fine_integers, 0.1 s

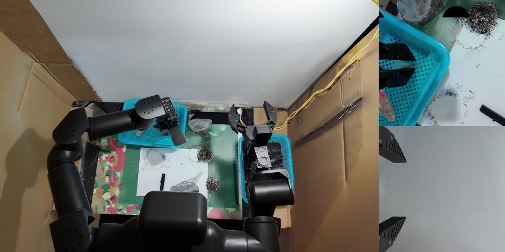R 482 -242 278, 96 13 -24, 13 -99 1, 108. L 434 61 23, 6 3 -100, -43 90 0, 16. Camera 80 -49 1229, 30 2 -95, 3 -100 -1
48219,-24157,27777,-24101,-1701,-18874,10780,43442,6091,2251,-6749,29990,215,1628

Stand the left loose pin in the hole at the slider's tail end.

48219,-24157,27777,-24101,-1701,-18874,10780,43441,6091,2251,-6731,29977,205,1832
